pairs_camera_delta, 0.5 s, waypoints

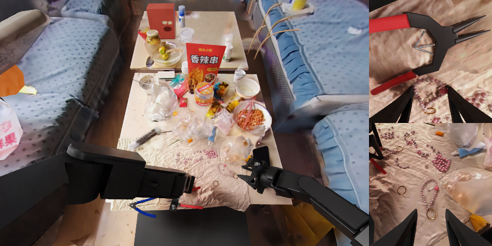R 234 198 665, -58 2 82, 56 -72 41, 39. L -11 264 719, 5 41 91, -96 -23 16, 48. Base. Camera 771, -1 -50 -87

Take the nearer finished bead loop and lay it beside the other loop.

R: position x=-31 y=-1 z=-11 rotation rx=-0.1 ry=-7.9 rz=-11.9 grip=+1 | L: position x=+13 y=-12 z=-46 rotation rx=-0.7 ry=+3.8 rz=+5.9 grip=-11
